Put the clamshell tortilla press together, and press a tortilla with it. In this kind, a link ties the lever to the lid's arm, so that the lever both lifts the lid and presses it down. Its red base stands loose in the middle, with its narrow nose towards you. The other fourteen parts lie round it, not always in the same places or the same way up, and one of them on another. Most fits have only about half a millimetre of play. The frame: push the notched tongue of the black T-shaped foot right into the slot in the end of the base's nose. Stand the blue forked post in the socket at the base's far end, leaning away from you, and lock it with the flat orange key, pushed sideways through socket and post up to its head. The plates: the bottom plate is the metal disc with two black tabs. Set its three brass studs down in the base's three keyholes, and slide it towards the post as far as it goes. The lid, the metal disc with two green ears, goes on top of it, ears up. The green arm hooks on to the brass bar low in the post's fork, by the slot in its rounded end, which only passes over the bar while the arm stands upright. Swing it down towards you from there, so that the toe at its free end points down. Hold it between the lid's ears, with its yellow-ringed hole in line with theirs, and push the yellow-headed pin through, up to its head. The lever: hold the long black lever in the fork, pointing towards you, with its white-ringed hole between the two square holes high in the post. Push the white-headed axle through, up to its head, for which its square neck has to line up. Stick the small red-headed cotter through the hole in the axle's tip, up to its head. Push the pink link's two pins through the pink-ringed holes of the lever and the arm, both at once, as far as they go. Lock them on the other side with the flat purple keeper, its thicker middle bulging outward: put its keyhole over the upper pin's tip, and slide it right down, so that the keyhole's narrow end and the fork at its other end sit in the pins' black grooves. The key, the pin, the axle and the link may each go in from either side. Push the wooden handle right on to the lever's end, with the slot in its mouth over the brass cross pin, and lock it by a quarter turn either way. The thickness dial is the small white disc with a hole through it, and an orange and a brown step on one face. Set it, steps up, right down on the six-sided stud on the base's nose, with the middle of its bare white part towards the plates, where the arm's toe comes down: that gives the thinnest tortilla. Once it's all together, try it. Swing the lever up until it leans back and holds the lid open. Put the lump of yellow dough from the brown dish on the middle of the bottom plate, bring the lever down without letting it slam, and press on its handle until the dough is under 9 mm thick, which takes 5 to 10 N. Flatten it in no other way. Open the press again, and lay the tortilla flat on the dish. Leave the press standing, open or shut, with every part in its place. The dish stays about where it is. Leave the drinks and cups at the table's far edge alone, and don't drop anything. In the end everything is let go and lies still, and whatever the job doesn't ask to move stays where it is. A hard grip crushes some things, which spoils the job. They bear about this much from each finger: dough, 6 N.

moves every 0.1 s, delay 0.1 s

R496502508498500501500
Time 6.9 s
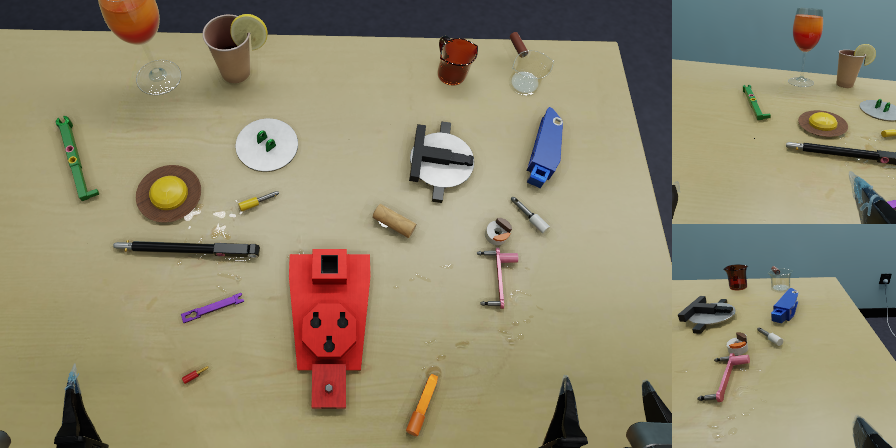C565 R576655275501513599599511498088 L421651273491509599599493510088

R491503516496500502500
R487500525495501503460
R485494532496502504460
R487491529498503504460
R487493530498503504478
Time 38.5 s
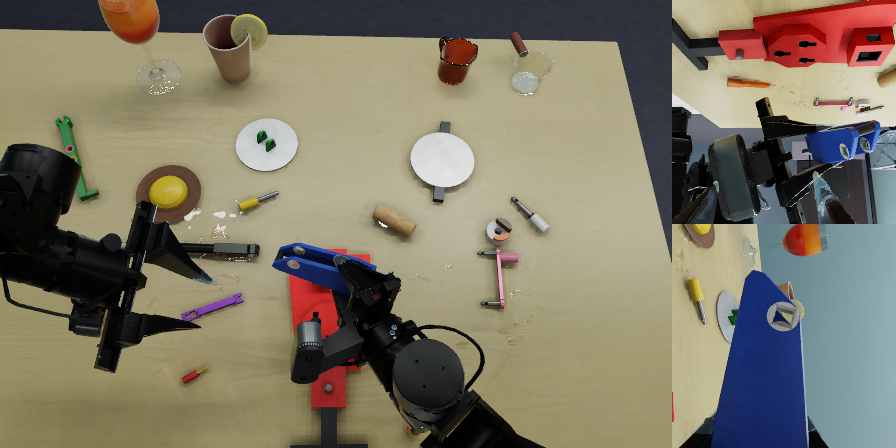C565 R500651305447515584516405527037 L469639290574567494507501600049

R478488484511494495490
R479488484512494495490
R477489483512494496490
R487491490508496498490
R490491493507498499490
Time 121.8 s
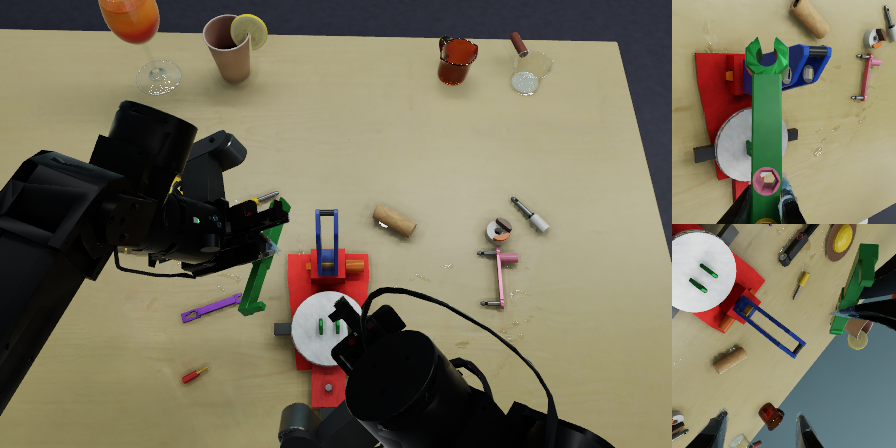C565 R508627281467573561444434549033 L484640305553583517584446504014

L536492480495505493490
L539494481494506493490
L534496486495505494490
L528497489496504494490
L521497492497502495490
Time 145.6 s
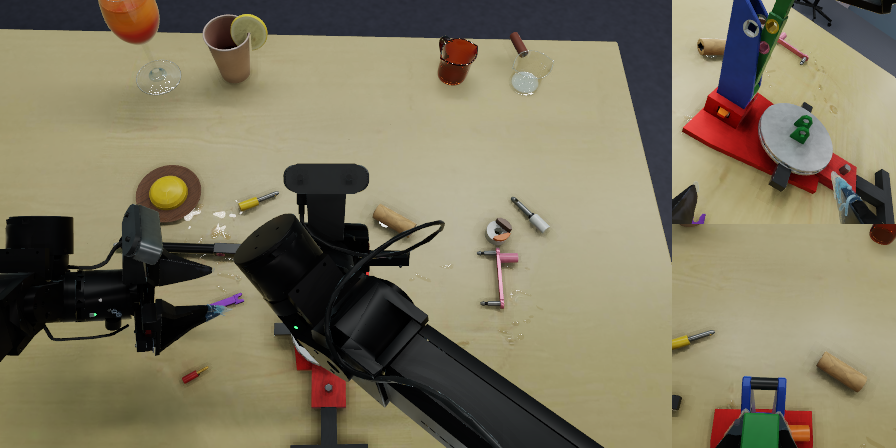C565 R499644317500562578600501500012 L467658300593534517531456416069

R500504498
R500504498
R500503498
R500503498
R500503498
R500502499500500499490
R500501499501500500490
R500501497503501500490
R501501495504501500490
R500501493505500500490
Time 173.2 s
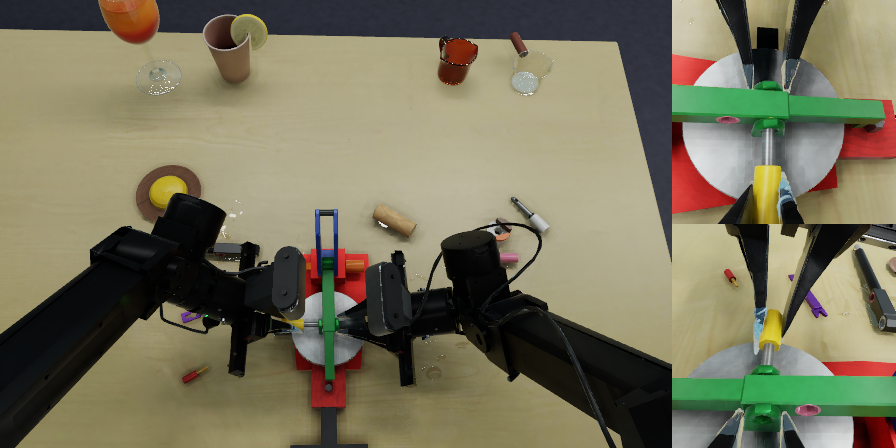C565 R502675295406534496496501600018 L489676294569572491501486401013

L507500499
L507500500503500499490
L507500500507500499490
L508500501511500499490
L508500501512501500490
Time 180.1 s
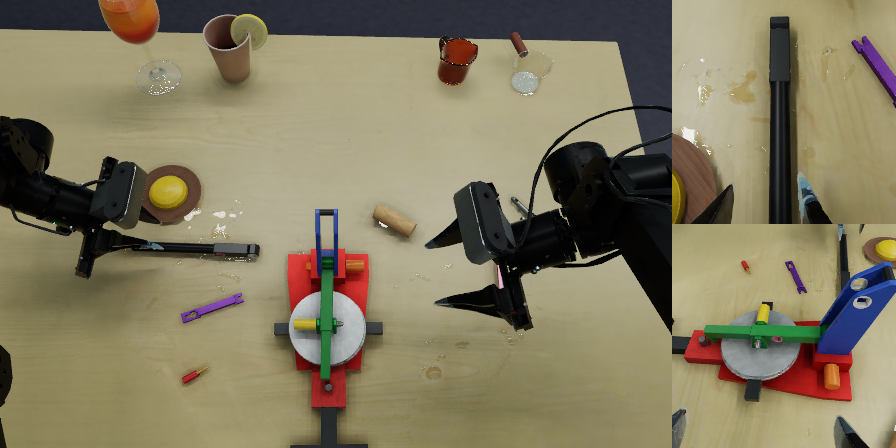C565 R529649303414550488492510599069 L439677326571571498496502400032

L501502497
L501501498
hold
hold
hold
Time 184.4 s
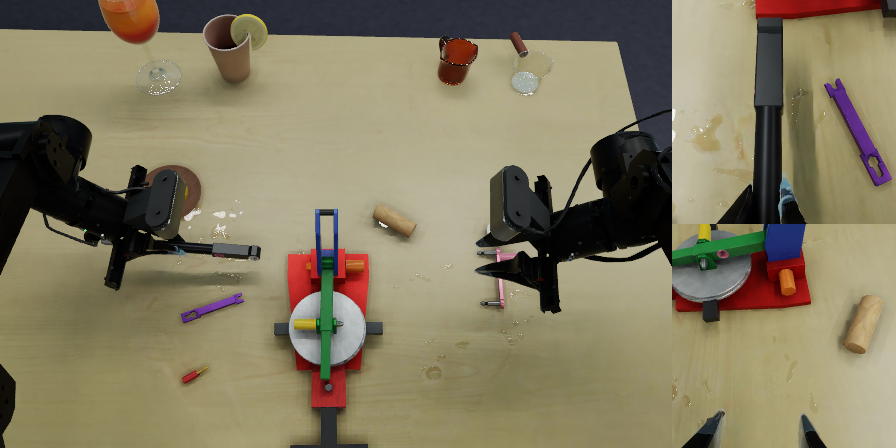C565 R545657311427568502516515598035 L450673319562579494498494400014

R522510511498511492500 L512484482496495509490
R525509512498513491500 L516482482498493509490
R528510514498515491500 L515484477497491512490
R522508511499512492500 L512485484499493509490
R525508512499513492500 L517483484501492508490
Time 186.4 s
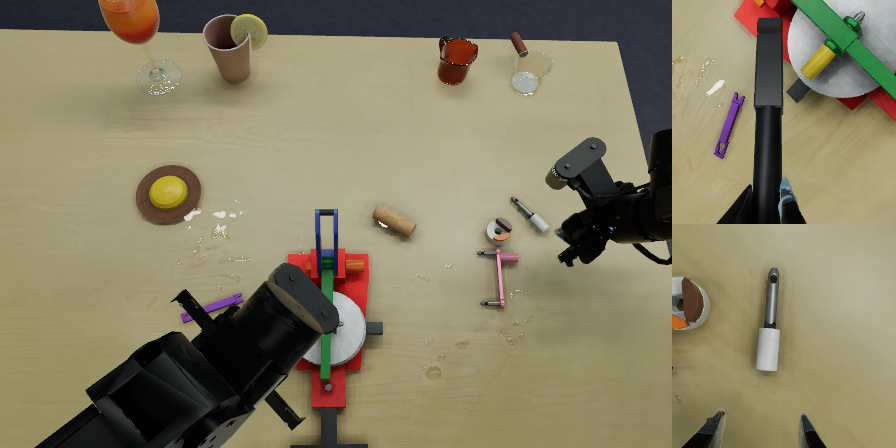C565 R582673330474590534580500560035 L479653283497590544568534435014

L519502501516484490490
L519502502517484489490
L518502502517485488490
L518503503516486487490
L518504504516487485490
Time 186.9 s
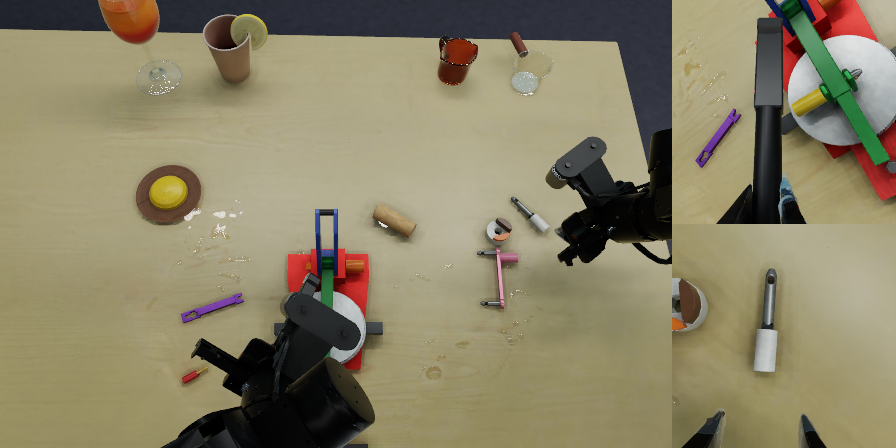C565 R582673330475590535580500560035 L486656282494577563584538461014

L518504505516487485490
L518506505515487484490
L518506505515488484490
L517507505515489483490
L517506505515489482490
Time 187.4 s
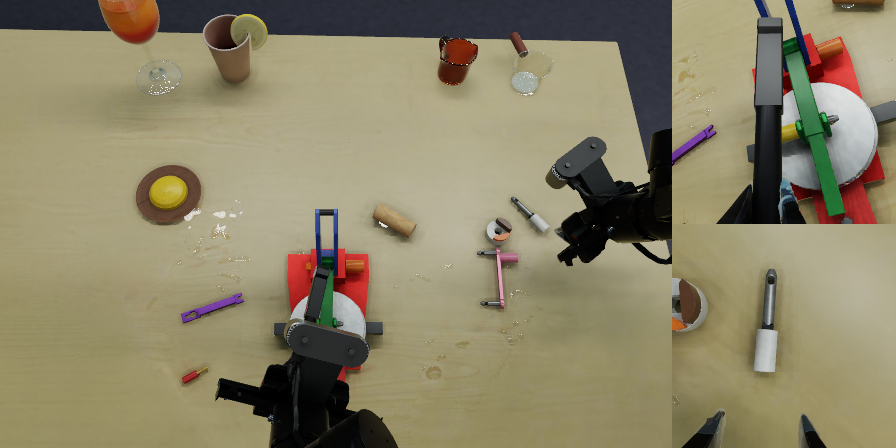C565 R582673330475590535580500560035 L493660282496563578595526484014

L517506505514490482490
L516506505513491482490
L511502505509494487490
L509500508507495490490
L507499510506496492490
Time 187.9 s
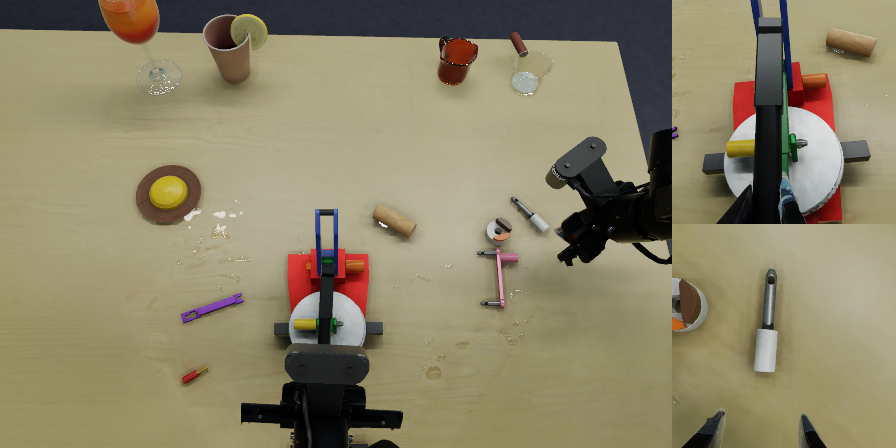C565 R582673330475590535580500560035 L499664283499549587600507498014

L506501509505497494490
L503499509504498496490
L502498510503498497490
L501499511
L502499510
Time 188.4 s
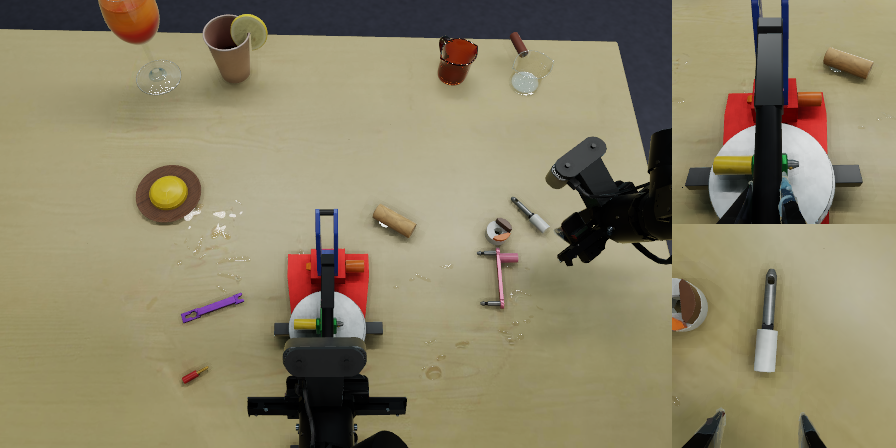C565 R582673330475590535580500560035 L500664287499545589600501501014

L504499509
L505498506
L505499504
L504499502
L504499502
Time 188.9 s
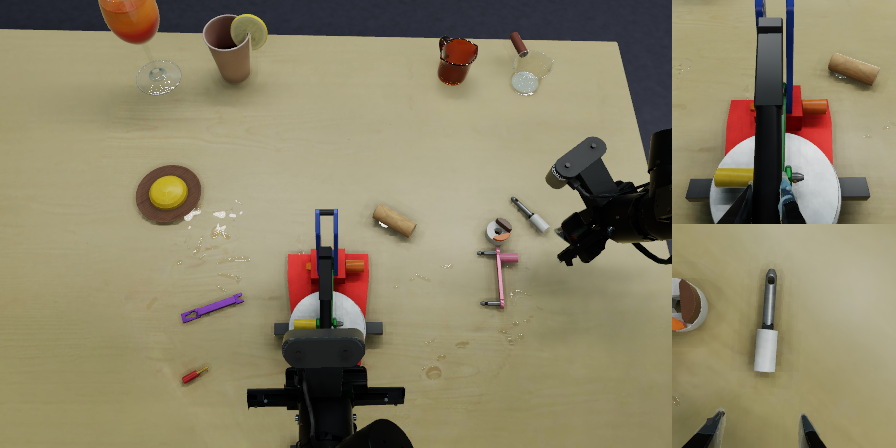C565 R582673330475590535580500560035 L499664289498545589600501502014

L504499502
L504499502
L504500502
L502500501
hold
hold
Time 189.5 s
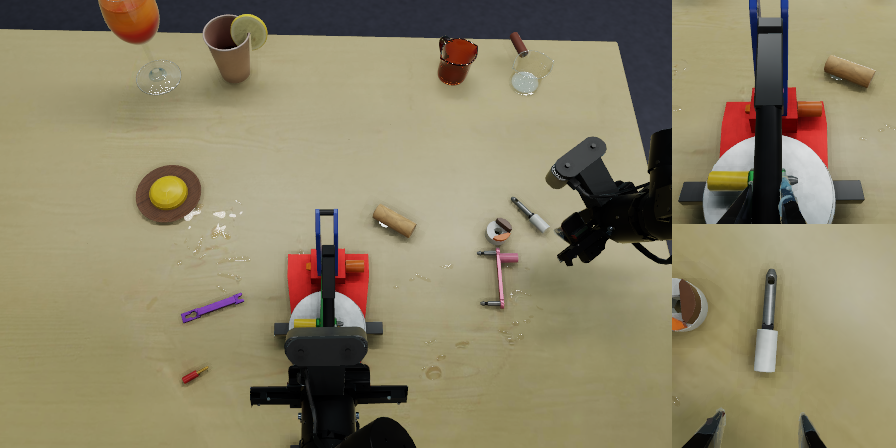C565 R582673330475590535580500560035 L500664289499544590600500502014

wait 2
L500501501
L500501502
L500501504
L500501506
L501500507
L501499506
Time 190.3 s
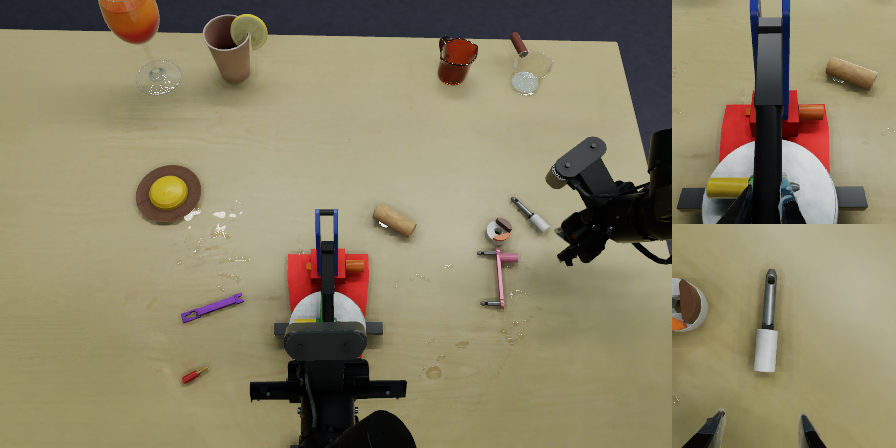C565 R582673330475590535580500560035 L500664291498544590600500502014

L501500506
L501500507
L501500507
L502500507
L501500507
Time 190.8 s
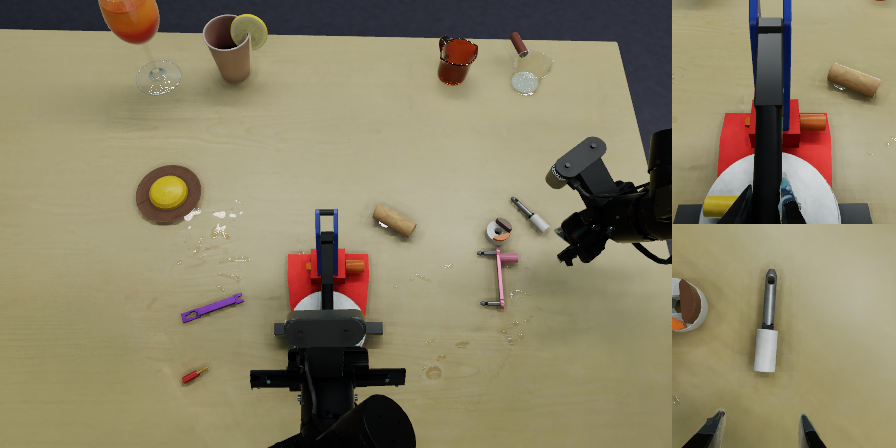C565 R582673330475590535580500560035 L500664294498544590600500502014

L501500506
L501499504
L502500501
hold
hold
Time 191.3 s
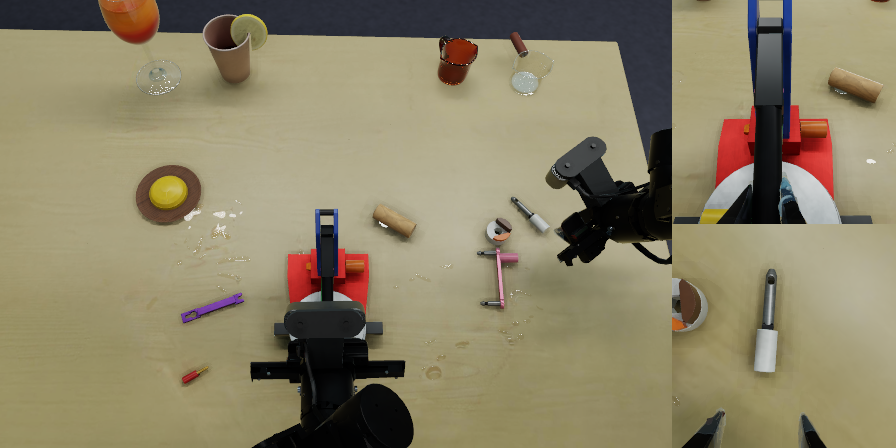C565 R582673330475590535580500560035 L500664296498544590600500502014

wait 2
R498509504
R495517507
R495518506
R496515506
R497512507
R497512506
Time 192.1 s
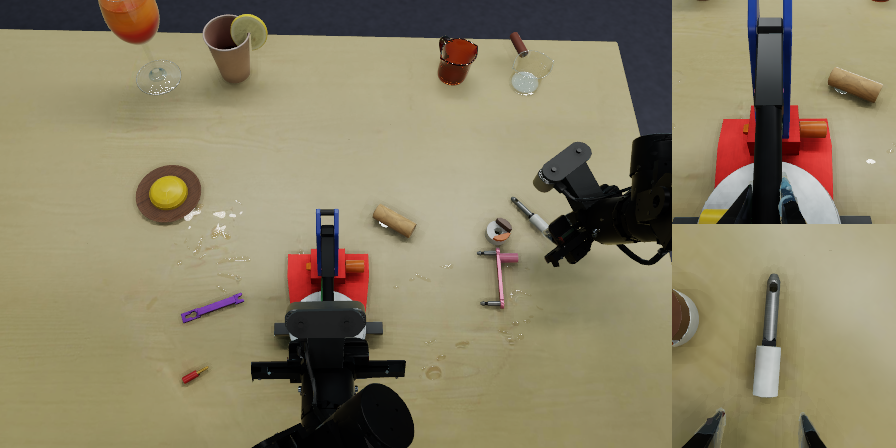C565 R580679332474590535580500560035 L500664296498544590600500502014

R498509504
R499507503
R499507503
R498508503
R498508503
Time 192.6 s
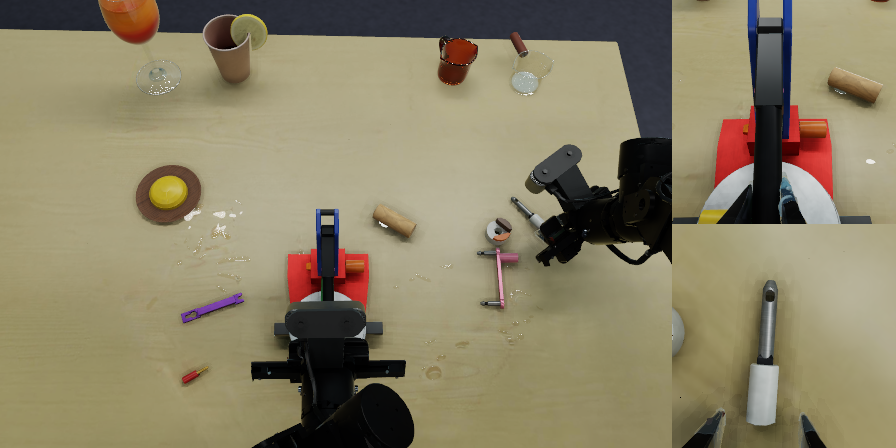C565 R579683334474590535580500560035 L500664296498544590600500502014

R498507503
R500504502
R500502501
hold
hold
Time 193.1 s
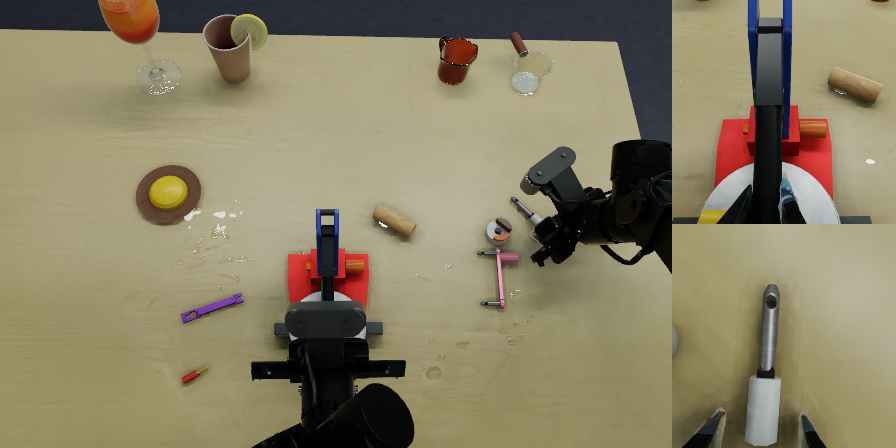C565 R578685334474590535580500560035 L500664296498544590600500502014

hold
R500500500500501500465
R500500500500501500465
R501500500500500500479
R501500500500500500487
R501500500500500500487
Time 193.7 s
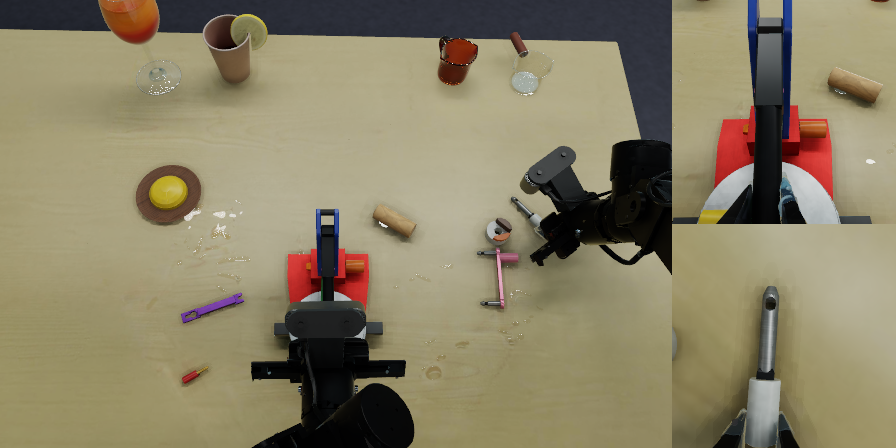C565 R578685335474590535581500559014 L500664296498544590600500502014

R500500500500500500487
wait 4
R500495500
R500491500
R498482499500499500490
R496474499500498500490
R487471498501493501490
R478473496501489501490
R467478492500483501490
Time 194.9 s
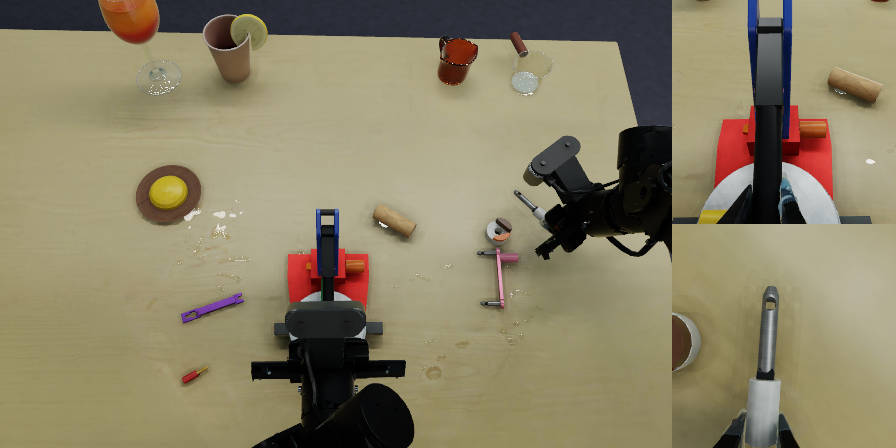C565 R576678334474591533578500562014 L500664296498544590600500502014

R461479490500480502490
R471484493501486502490
R472485493501486503490
R469483493501483503490
R473485494501486503490
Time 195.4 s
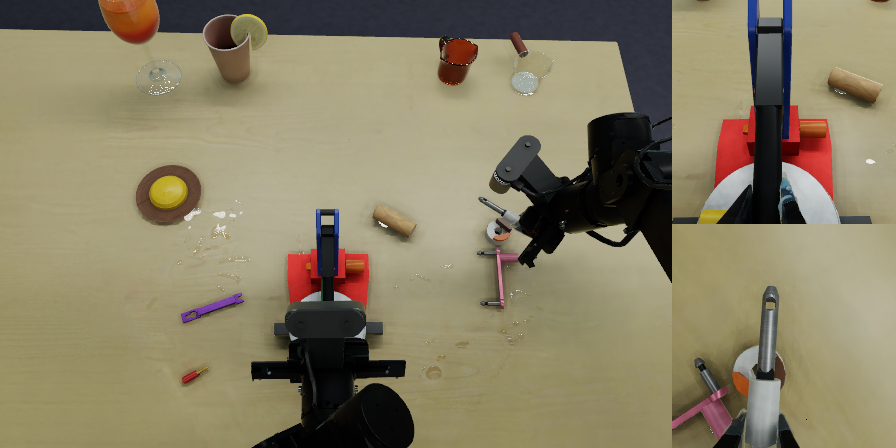C565 R564672330467591525562501578014 L500664296498544590600500502014

R469486492501485503490
R467486490501483503490
R474487493501486503490
R469487492500485504490
R467487491500483503490
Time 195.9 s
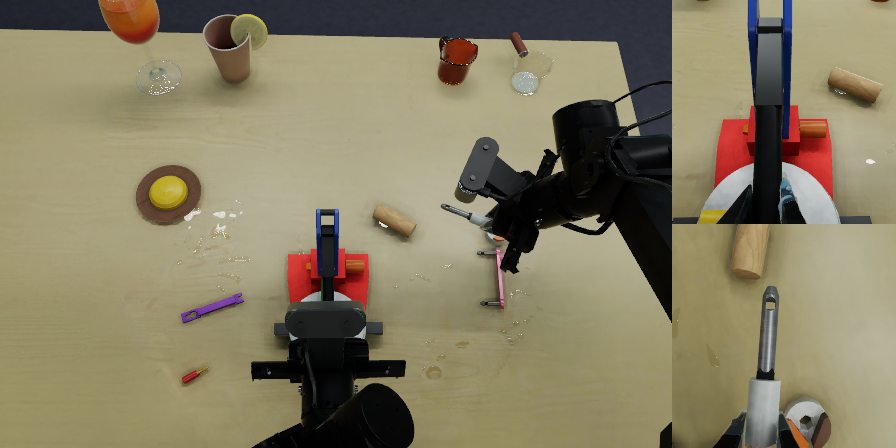C565 R551667327460590518543500590014 L500664296498544590600500502014

R473490492500487503490
R469489490500485504490
R468487490500484504490
R473488491500486504490
R470488490500486504490
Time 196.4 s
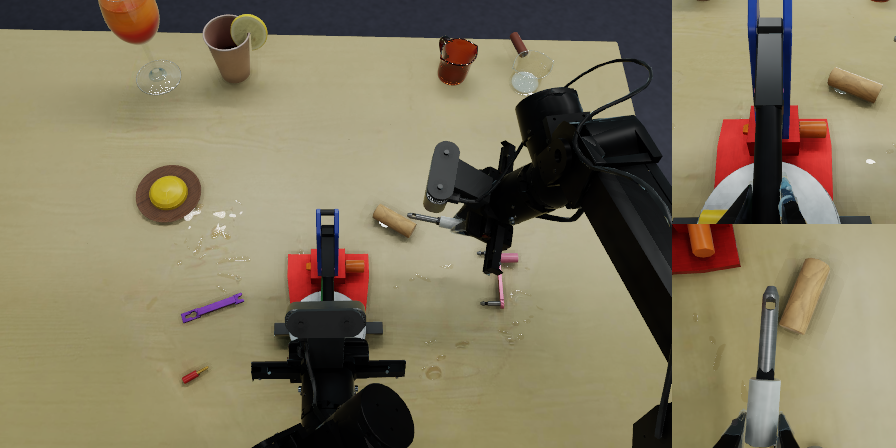C565 R539662324455589510522500598014 L500664296498544590600500502014

R472489491500486504490
R474489491500487504490
R475491491499490504490
R480493493499493503490
R482494495499494503490
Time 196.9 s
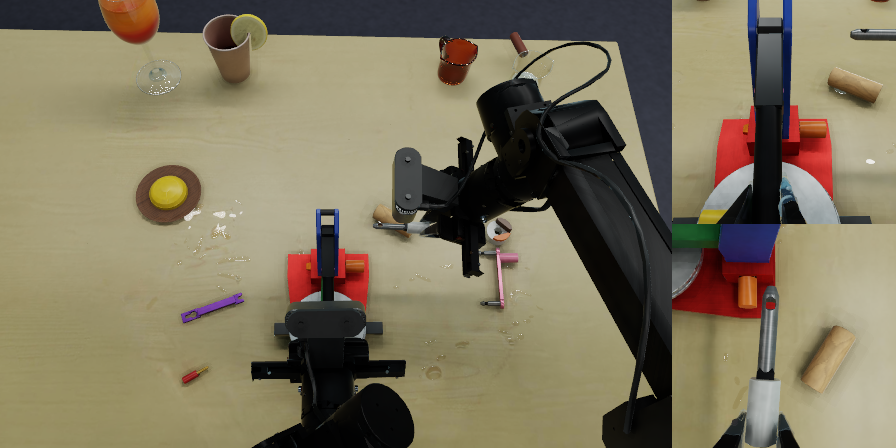C565 R529658321452588503504500600014 L500664296498544590600500502014

R484494495499495503490
R489495496499497503490
R491496496499498503490
R490497497499499503490
R488497497499499503490
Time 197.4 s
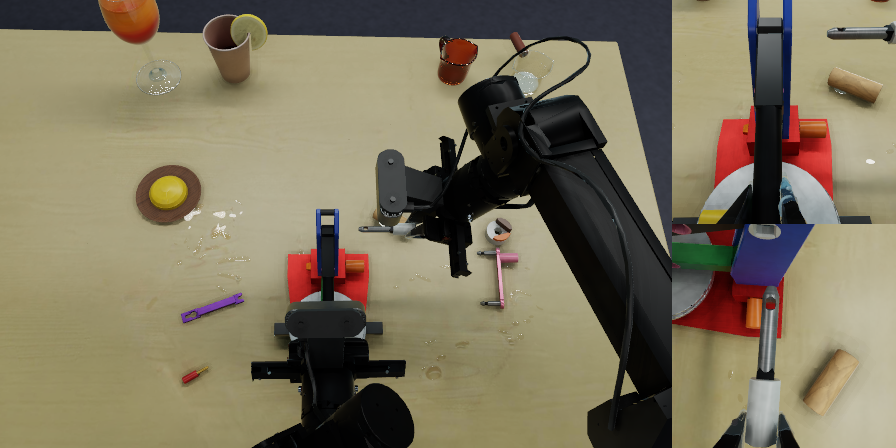C565 R525658320452588500500500600014 L500664296498544590600500502014

R486496498499499503490
R488496499
R492497498
R495497498
R496497498
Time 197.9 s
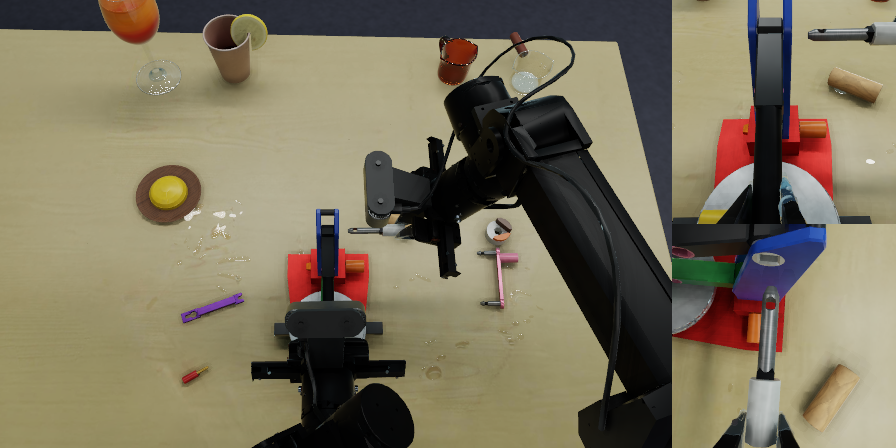C565 R521658320451587500499499600014 L500664296498544590600500502014

R496497498
R496497498
R497497498
R498498499
R499499499
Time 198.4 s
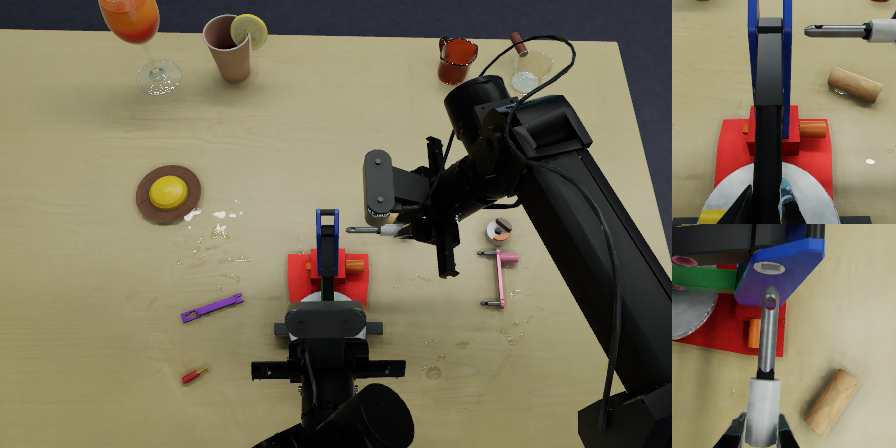C565 R521657320450587499499500600014 L500664296498544590600500502014

hold
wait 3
R500501499
R498501499
R497500500502500500490
R494499501504500500490
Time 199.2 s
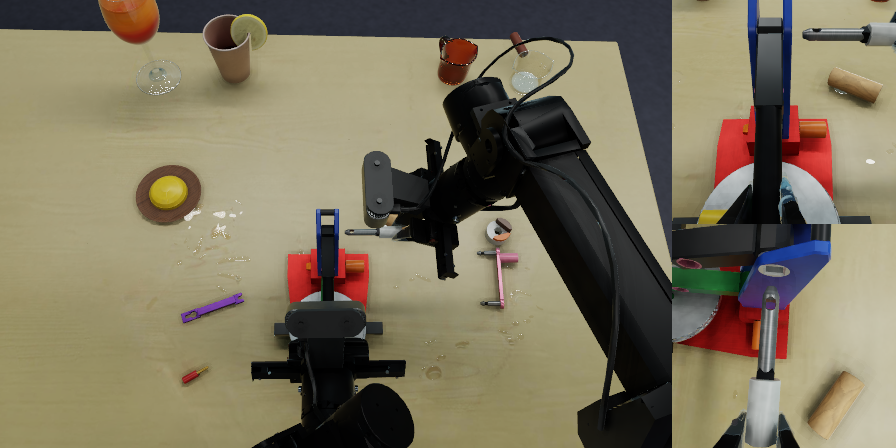C565 R520658319450586498498501600014 L500664296498544590600500502014

R493498502505500500490
R495496503506500500490
R495496503506500500490
R493496503506500500490
R492496503506500500490
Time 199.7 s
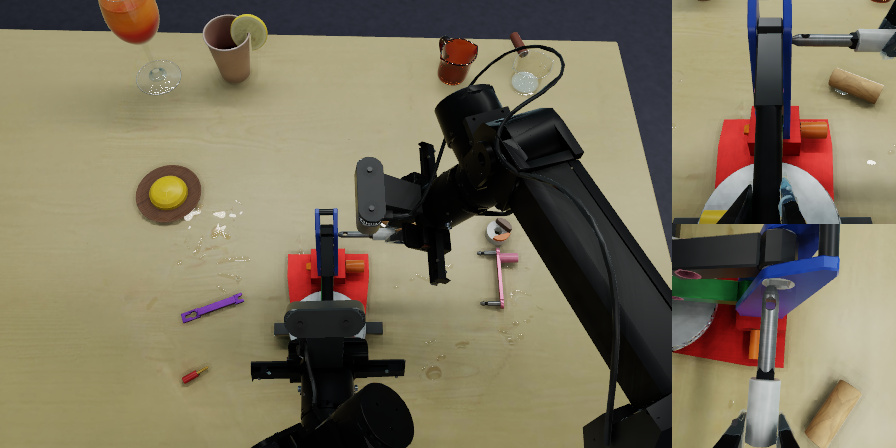C565 R518658319450586502499497600014 L500664296498544590600500502014

R490497503506500500490
R487496503507500501490
R486496502507499502490
R484495502507498503490 L502500499
R481494502506498503490 L502500499
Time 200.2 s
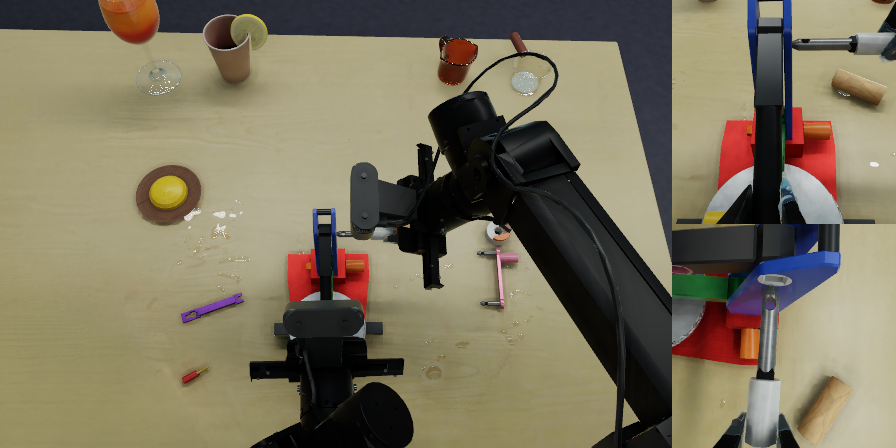C565 R518659319452588508500491600014 L499664296497544590600500503014

R480494502505498504490 L502500500
R477493501504497505490
R475493501502496506490
R474492500500496506490
R500500500500500500490 L502500499
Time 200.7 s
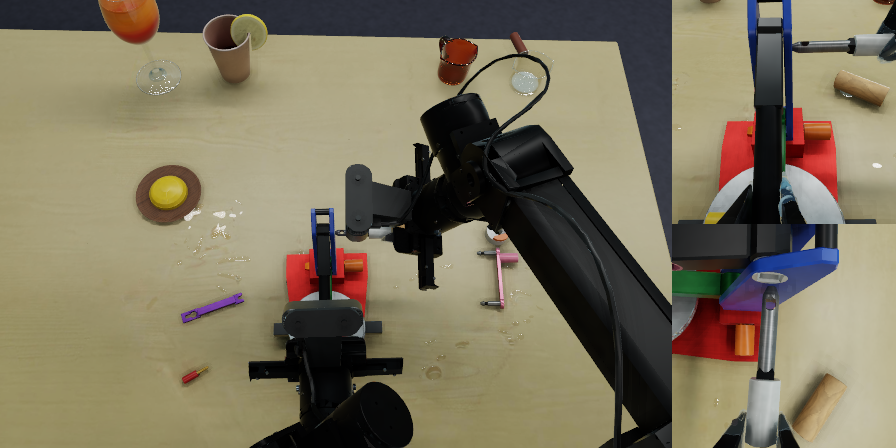C565 R517659320455589511501488599014 L499664297496544590600501504014

R500500500 L503500499
R498499500 L503500499
R495497501
R495497501
R497497501
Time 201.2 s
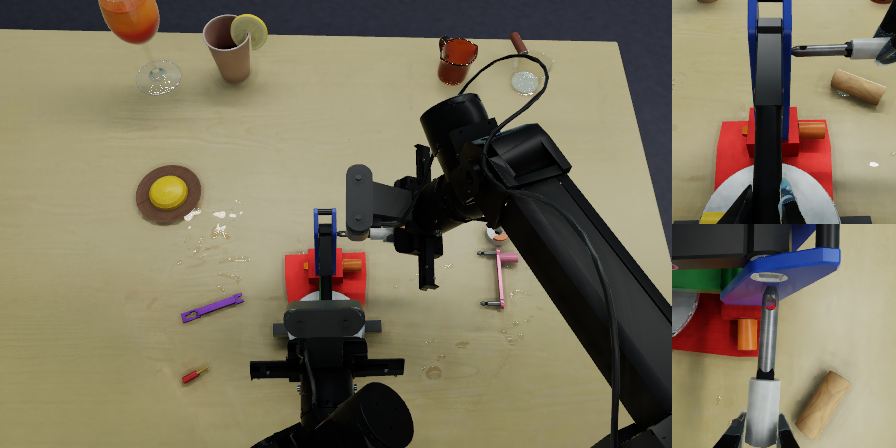C565 R518660320456589510502490599014 L499664296498544590600500502014

R501496501501499501490
R501494501499497503490
R501492501496496505490
R500493501493494507490
R500494499491494507490
R500496497494495505490
R501498496497497502490
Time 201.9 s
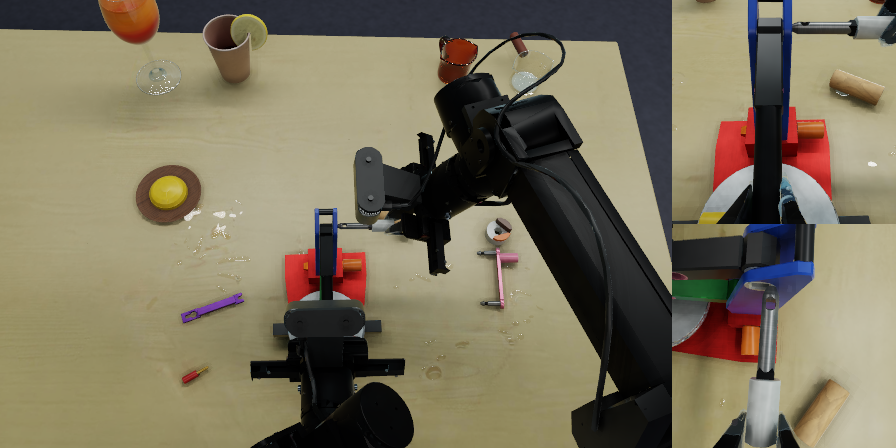C565 R518656321449586500498498600014 L500664296498544590600500502014

hold
hold
hold
hold
R501501501
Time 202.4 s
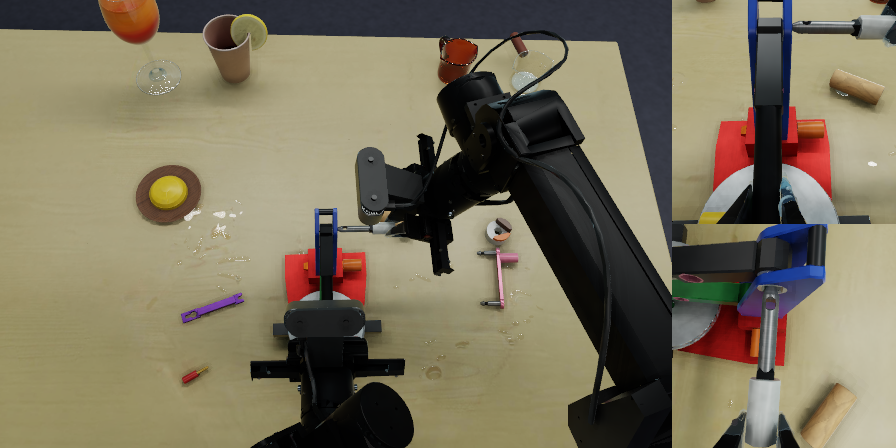C565 R518656320448585498496500600014 L500664296498544590600500502014

R501502501
hold
hold
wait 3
R500501500499500501490
R498500500501500501490
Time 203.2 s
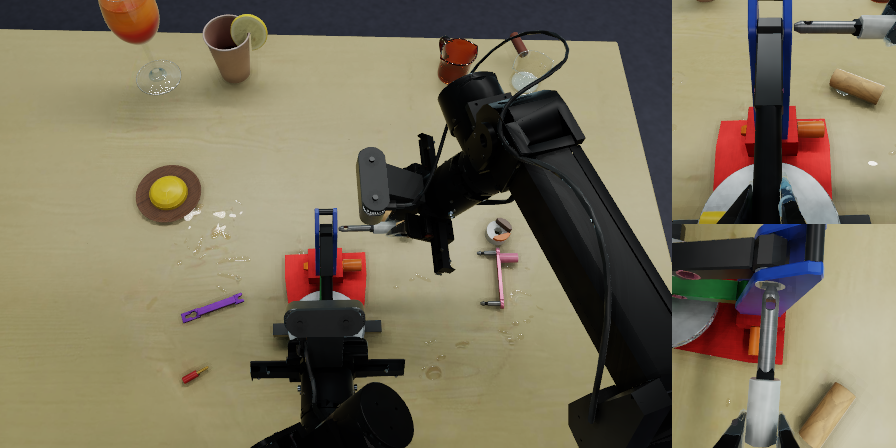C565 R518656320448585498495500600014 L499664296498544590600500502014

R495499500
R493497500504500500490
R492495500506500500490
R492495501506500500490
R492496501505501500490
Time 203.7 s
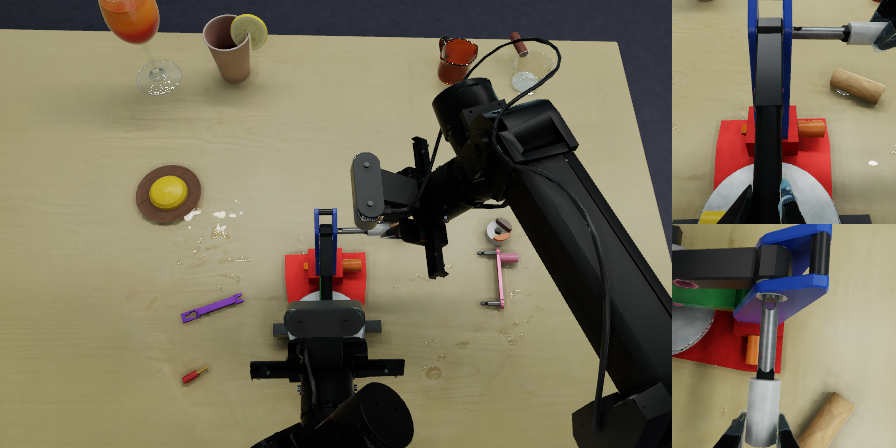C565 R516657320447585500494496600014 L499664296498544590600500502014

R493496501505501499490
R494496501505501499490
R493496501506501499490
R493496501506501499490
R493496501505501499490
